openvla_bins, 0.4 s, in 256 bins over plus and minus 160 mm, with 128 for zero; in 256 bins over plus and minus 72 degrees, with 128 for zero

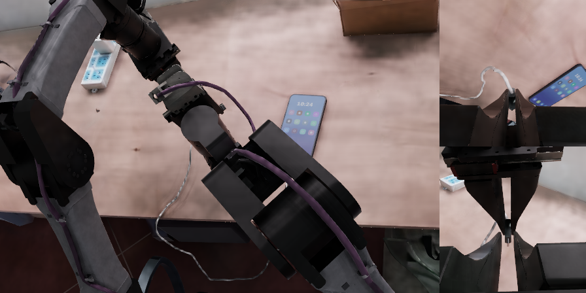R -64 -106 792, -47 -73 50, 79 -59 -12, 13. L -76 -126 808, 39 28 88, 78 -60 -16, 7. Camera 716, -37 -46 -81

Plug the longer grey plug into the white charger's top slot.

126 129 128 128 127 127 30 128 128 128 128 128 128 0
